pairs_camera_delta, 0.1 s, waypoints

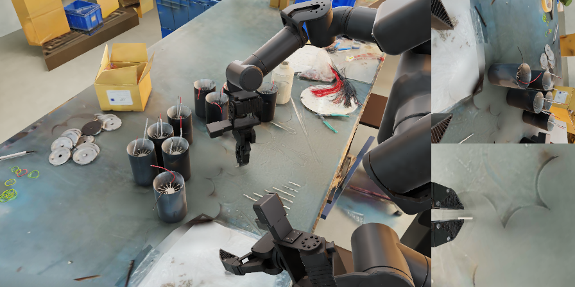R 91 60 1196, 0 74 67, -34 -63 70, 15. L 46 212 762, -53 3 85, 74 -48 48, 108. Camera 881, 0 -74 -68

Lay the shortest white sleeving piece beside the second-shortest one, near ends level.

R: position x=-1 y=+6 z=+3 rotation rx=+0.1 ry=-0.1 rz=-0.2 grip=+1
